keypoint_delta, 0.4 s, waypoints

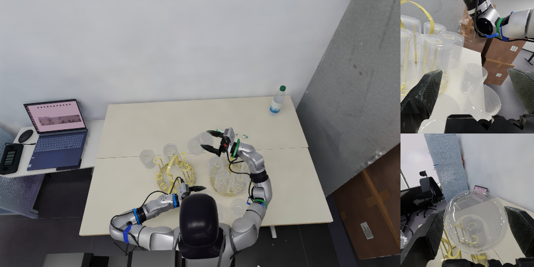R 1 797 497, -94 -8 32, 30 16 94, 70. L -5 951 306, 99 3 15, 16 -28 -95, 81. Camera 1128, -2 83 55, 100 3 0

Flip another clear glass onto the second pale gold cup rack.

R432473540517618502510600475 L463496503481621494470575509
